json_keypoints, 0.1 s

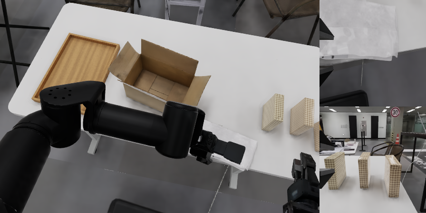R 369 -339 141, 96 -5 -29, -29 -2 -96, 29. L 356 -104 19, 9 -40 -91, -98 13 -15, 43. Camera 142 15 789, 39 11 -91, 28 -96 0
{"right": {"points": [254.7, -333.0, 175.1, 376.6, -338.4, 164.2, 362.3, -339.4, 116.9]}, "left": {"points": [345.4, -55.9, 128.9, 324.9, -99.4, 14.6, 386.5, -107.6, 23.9]}}

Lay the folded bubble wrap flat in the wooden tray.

{"right": {"points": [254.8, -332.8, 175.5, 376.7, -338.3, 164.5, 362.2, -339.3, 117.0]}, "left": {"points": [346.1, -54.9, 128.1, 347.1, -101.2, 16.9, 366.7, -103.7, 20.0]}}
